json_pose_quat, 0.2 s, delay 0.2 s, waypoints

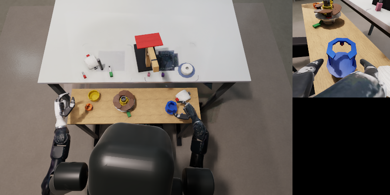R 392 -204 -5, 28 82 -50, 95 -32 0, 68, tips 0 74 171, 6 155 175, -6 102 117, -26 105 118, -44 107 116. L 384 370 142, 79 -58 21, 57 81 14, 25, tips -6 82 181, -5 131 185, 9 98 122, 27 101 123, 45 104 119. Camera 12 -37 1085, 37 1 -93, 4 -100 0
{"right": {"position": [0.392, -0.204, -0.005], "rotation": [0.291, -0.704, -0.503, -0.408], "gripper": 0.068, "thumb": [0.000, 0.074, 0.171], "index": [0.006, 0.155, 0.175], "middle": [-0.006, 0.102, 0.117], "ring": [-0.026, 0.105, 0.118], "little": [-0.044, 0.107, 0.116]}, "left": {"position": [0.384, 0.370, 0.142], "rotation": [0.753, 0.238, 0.582, -0.192], "gripper": 0.025, "thumb": [-0.006, 0.082, 0.181], "index": [-0.005, 0.131, 0.185], "middle": [0.009, 0.098, 0.122], "ring": [0.027, 0.101, 0.123], "little": [0.045, 0.104, 0.119]}}

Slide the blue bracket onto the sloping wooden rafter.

{"right": {"position": [0.396, -0.200, -0.005], "rotation": [0.292, -0.703, -0.501, -0.412], "gripper": 0.074, "thumb": [0.000, 0.075, 0.171], "index": [0.006, 0.154, 0.175]}, "left": {"position": [0.384, 0.371, 0.142], "rotation": [0.753, 0.241, 0.582, -0.192], "gripper": 0.031, "thumb": [-0.006, 0.083, 0.181], "index": [-0.005, 0.130, 0.184]}}
